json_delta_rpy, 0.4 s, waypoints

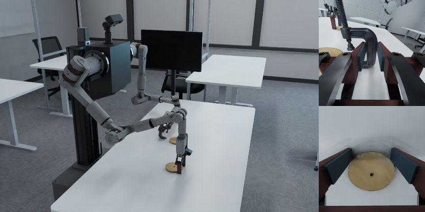R 577 -324 5, 1 0 -100, 1 -100 0, 68. L 351 -5 62, -3 -99 -14, -98 0 20, 21. Camera 954 -1671 865, -33 88 -34, 94 35 0

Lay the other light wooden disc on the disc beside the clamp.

{"right": {"grip": 0.84}, "left": {"position": {"x": 0.4, "y": -0.7, "z": -3.9}, "rotation": {"roll": 0.3, "pitch": -0.1, "yaw": -0.2}, "grip": 0.00}}
